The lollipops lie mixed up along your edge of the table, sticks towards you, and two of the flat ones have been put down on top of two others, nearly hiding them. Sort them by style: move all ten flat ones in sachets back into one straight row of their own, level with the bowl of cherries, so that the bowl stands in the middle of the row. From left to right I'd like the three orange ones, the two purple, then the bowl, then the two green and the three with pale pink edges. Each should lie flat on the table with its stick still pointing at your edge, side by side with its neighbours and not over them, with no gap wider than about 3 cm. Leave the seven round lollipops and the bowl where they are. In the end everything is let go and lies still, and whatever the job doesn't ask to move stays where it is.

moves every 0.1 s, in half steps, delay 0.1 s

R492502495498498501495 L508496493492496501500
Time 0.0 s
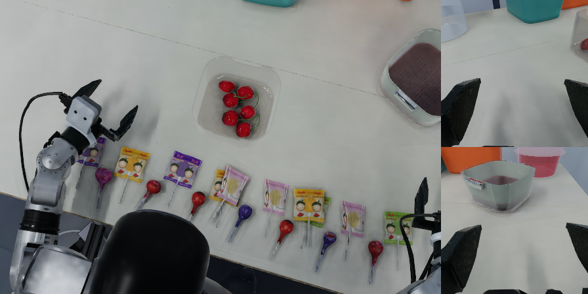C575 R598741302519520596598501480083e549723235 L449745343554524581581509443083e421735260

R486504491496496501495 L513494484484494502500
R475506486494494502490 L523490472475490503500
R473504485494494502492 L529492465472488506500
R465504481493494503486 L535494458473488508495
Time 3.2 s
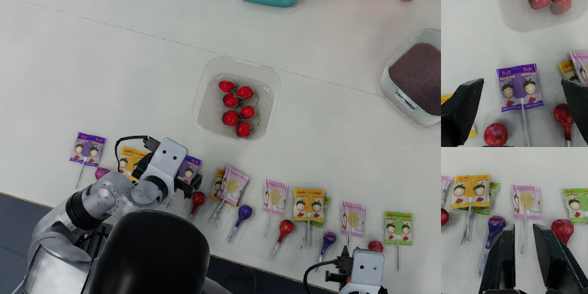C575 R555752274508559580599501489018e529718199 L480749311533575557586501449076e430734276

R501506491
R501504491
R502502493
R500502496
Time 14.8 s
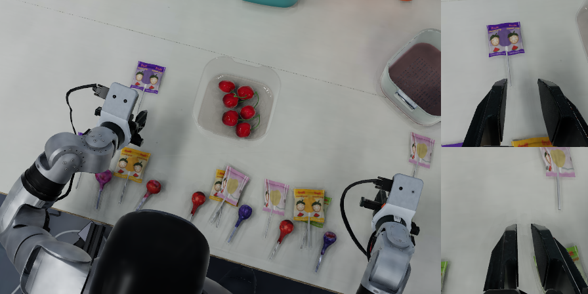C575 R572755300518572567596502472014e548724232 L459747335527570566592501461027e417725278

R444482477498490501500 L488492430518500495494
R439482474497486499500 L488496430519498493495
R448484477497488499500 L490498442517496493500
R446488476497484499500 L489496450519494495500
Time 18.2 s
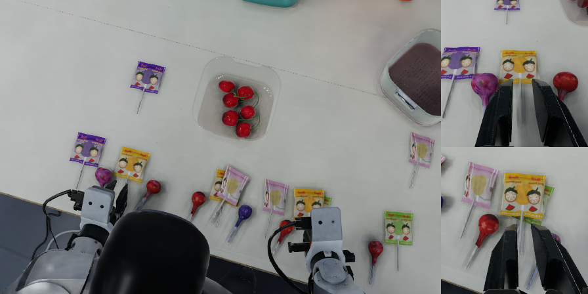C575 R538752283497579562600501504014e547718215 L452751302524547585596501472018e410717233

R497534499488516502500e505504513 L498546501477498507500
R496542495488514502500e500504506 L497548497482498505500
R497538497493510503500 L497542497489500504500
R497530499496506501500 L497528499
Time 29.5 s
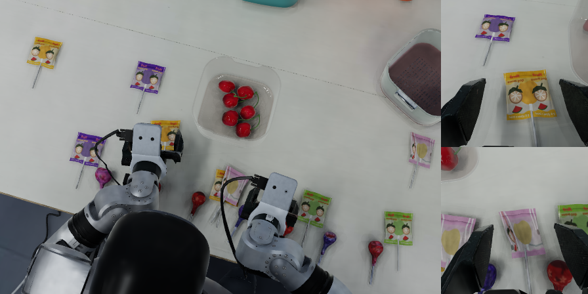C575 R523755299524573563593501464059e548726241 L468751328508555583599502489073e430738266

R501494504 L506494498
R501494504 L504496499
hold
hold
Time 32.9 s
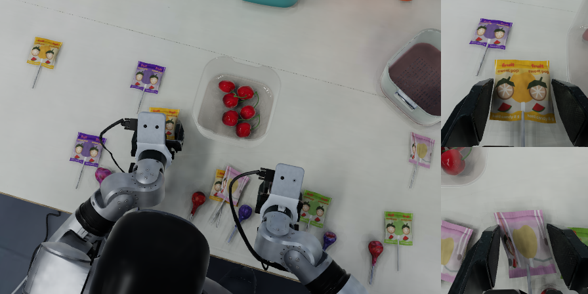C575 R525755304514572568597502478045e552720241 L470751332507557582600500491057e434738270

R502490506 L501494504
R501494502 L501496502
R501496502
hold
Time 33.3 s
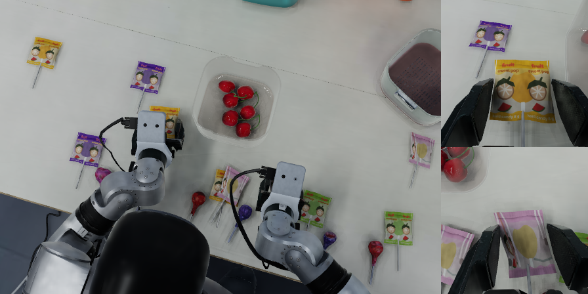C575 R525754305514571569597503477045e552720241 L470750333508556582600499491057e434737270

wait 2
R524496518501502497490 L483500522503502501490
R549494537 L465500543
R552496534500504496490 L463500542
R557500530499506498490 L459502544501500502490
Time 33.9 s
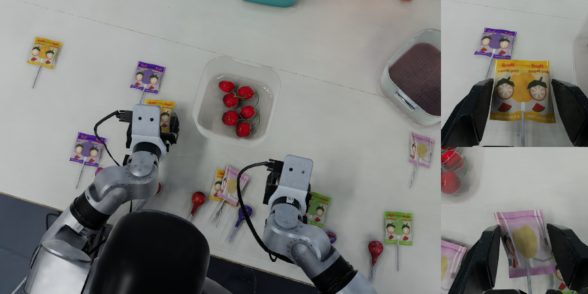C575 R530753309515570570597502477045e553718242 L467750337508555583599500490057e432736272

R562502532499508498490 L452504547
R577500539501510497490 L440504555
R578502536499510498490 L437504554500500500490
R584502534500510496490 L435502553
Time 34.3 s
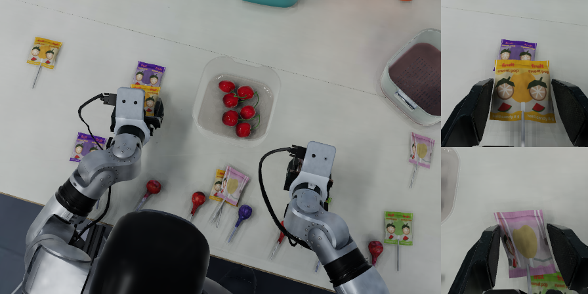C575 R540753315518570569596502473045e554715243 L459751345509555583599501488057e427733275

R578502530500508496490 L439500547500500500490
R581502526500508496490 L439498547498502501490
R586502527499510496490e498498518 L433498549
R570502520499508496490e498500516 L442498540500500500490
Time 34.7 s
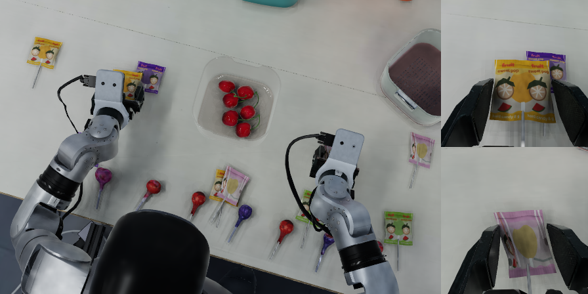C575 R551754320520570569595502470045e555712245 L451752352511556582599502486057e422729278

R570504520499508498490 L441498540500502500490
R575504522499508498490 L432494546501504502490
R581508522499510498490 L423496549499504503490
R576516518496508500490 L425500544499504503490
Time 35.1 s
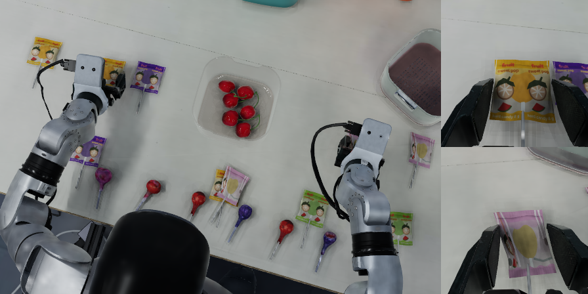C575 R564754325524569568594502466045e555712250 L441752359515558580598500482057e418724282

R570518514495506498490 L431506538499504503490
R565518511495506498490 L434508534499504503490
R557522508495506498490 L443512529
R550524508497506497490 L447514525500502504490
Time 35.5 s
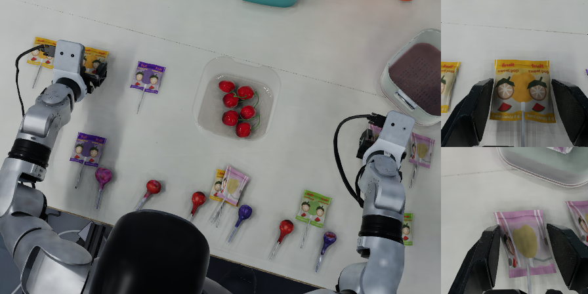C575 R575757329525571566593502463045e553711256 L432754365519560578597499477057e418719286

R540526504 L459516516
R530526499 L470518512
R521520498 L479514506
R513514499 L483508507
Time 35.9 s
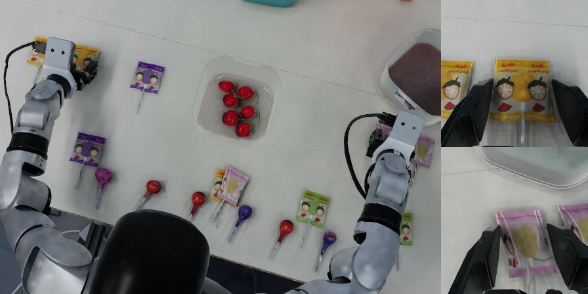C575 R580762330526571565592502461045e550711261 L427758368520561577597499476057e420718289

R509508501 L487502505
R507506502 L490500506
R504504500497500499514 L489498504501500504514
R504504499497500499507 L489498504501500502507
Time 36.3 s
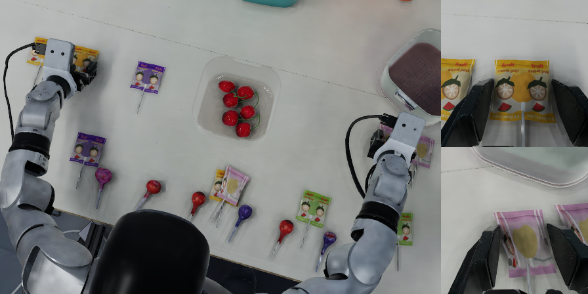C575 R581763330527571566592501461045e549712263 L427760368520560577597499476057e421718289

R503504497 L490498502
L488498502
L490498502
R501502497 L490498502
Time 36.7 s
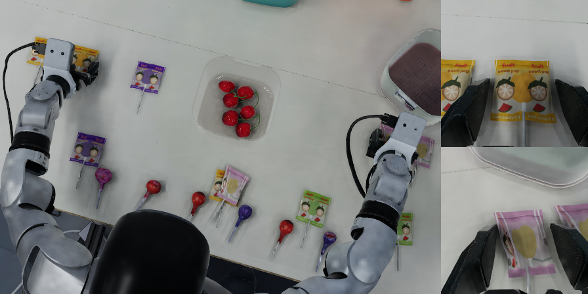C575 R581763330527571566592502461052e549711263 L427760368520560577597499475064e421718290

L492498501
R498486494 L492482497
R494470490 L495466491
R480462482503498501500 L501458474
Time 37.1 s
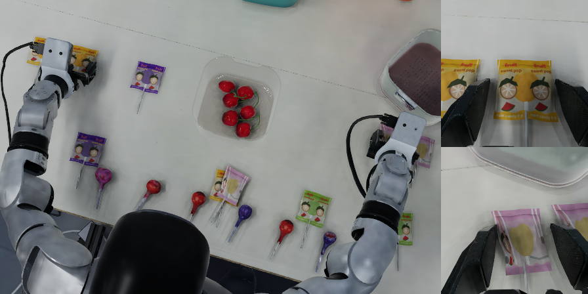C575 R581763329528572564592499461052e550711262 L425759368519561577597501476064e419718288

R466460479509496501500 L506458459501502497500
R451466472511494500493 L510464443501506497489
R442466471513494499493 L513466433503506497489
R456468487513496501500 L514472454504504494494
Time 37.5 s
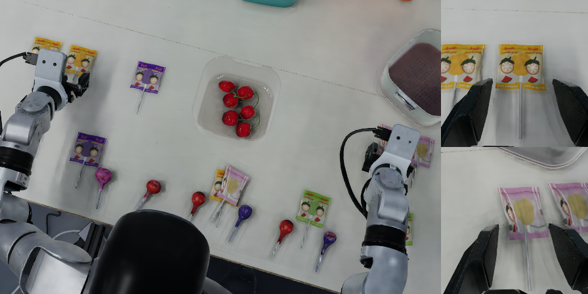C575 R577760321528572563593497462047e554711251 L424755358518563576597503474057e412718281

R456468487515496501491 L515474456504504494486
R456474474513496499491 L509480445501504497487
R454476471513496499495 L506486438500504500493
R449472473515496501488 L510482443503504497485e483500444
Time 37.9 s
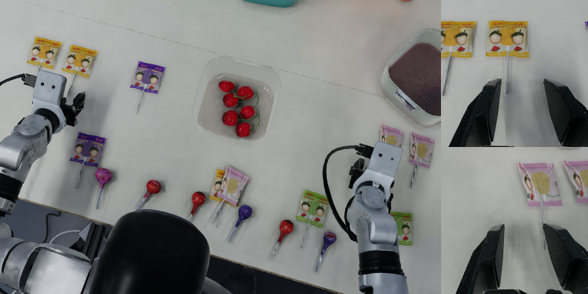C575 R568760314526570566594498465038e556711241 L426754347521564574596502472042e406717271

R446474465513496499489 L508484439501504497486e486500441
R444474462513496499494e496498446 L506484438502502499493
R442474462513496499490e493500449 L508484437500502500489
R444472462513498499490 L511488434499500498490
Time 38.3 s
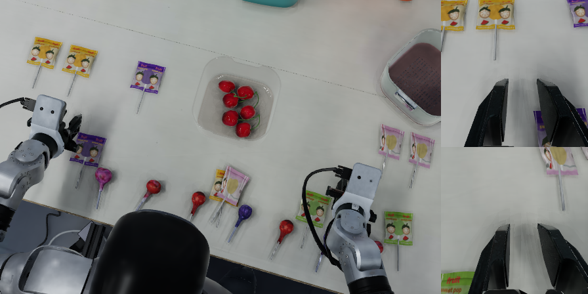C575 R558759305524569568595499467025e556710232 L427753335522565573595501470026e403716260

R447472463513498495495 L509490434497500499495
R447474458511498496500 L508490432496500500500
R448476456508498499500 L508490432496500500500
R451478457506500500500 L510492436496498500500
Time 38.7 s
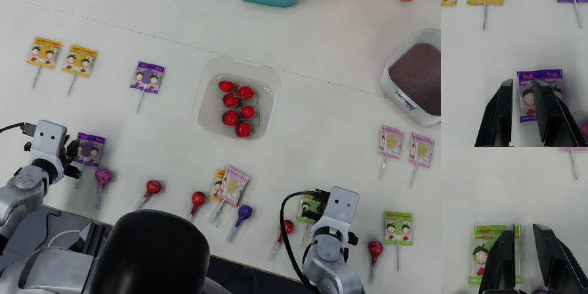C575 R550758297524567570595499468018e554710224 L428753324522567571595501469019e402714252

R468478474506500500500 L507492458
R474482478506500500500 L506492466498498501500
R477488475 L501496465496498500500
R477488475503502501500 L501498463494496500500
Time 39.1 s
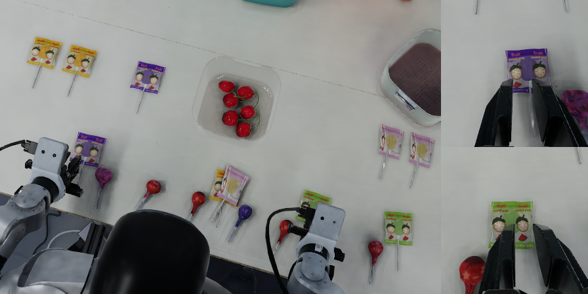C575 R543756289524567570595500468018e553707219 L429752315521569569595501469019e402712244

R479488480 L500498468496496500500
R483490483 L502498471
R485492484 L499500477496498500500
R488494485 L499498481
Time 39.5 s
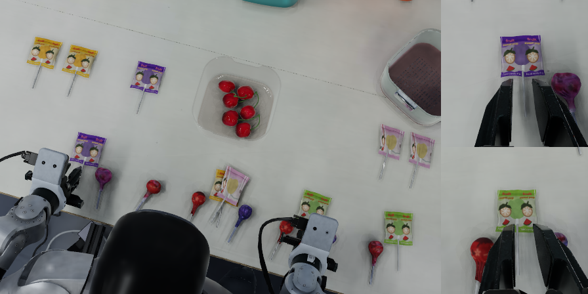C575 R540755286524567570594500467018e552707216 L430752310521571568595500470019e402710240

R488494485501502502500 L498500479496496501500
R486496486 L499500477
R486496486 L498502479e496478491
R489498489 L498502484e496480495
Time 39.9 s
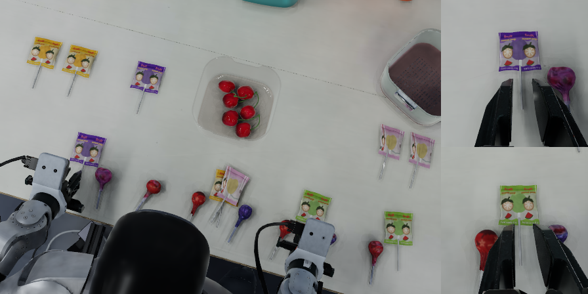C575 R538755284525566570594500467018e551706214 L430751308519571568596501471019e403709238

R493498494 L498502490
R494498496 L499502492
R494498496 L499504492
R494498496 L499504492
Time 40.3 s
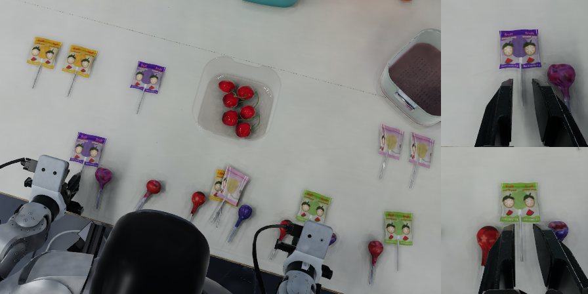C575 R538755283525566570594500467018e551706214 L430751307519571568596502471019e402707238

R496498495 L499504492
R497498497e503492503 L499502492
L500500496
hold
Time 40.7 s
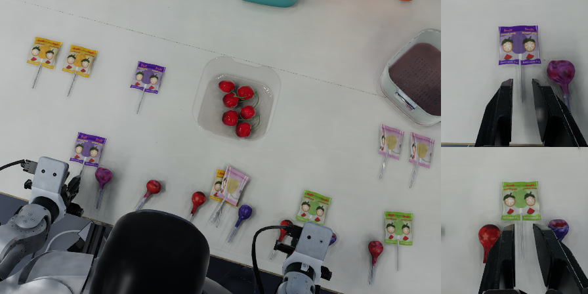C575 R537754282525566570594501466018e551706214 L430752306519572567596501472019e402706238

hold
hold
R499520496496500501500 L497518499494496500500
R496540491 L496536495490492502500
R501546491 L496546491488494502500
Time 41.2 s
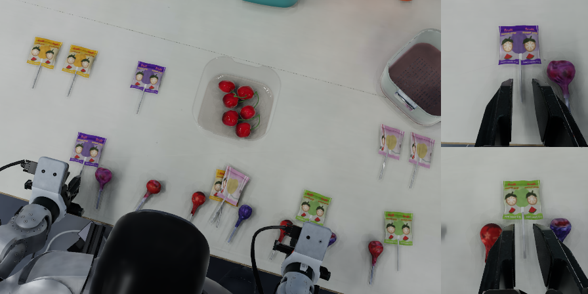C575 R537756282524567570594502466018e551706214 L430753306518572567596501473019e402707238

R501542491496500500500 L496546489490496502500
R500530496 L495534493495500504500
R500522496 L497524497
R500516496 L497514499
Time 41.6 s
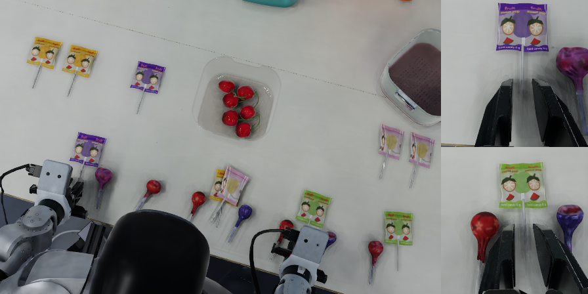C575 R536762281525568569594502465018e549711213 L430759305516576563597499476019e403710239

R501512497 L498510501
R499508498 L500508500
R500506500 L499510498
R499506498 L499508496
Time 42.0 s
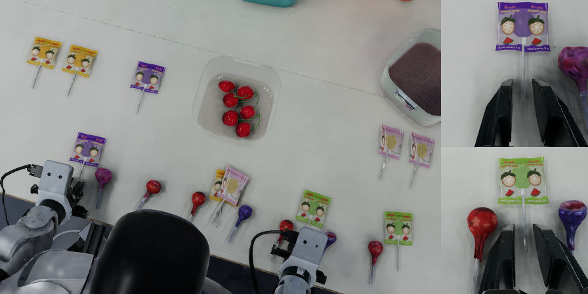C575 R536763281525568569594501465018e548712212 L430760306516575565597500476019e403711239

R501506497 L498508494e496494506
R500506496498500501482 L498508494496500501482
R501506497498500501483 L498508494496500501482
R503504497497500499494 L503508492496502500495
